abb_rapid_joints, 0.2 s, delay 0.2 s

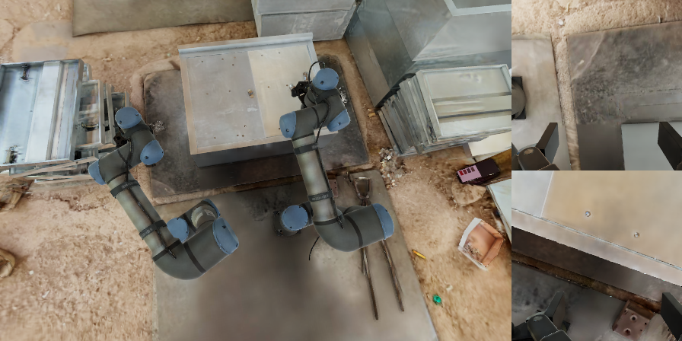R joints -77 -74 -88 -105 90 -12, 388 -329 440, 5 1 -100, 41 -91 1, 84. L joints -60 -65 -105 -100 95 -60, 323 338 354, -5 7 -100, 100 -2 -5, 86. Camera -110 -13 1374, 30 -9 -95, -11 -99 5
T_ROB_R: MoveAbsJ [-77.2,-73.8,-88.0,-105.0,90.3,-12.3], vmax, fine, tool0;
T_ROB_R: g_MoveTo 84.4;
T_ROB_L: MoveAbsJ [-59.9,-65.3,-105.2,-99.8,95.1,-59.6], vmax, fine, tool0;
T_ROB_L: g_MoveTo 86.1;

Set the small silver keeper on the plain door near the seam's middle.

T_ROB_R: MoveAbsJ [-80.3,-69.5,-89.2,-108.1,90.5,-15.6], vmax, fine, tool0;
T_ROB_R: g_MoveTo 87.6;
T_ROB_L: g_MoveTo 86.4;
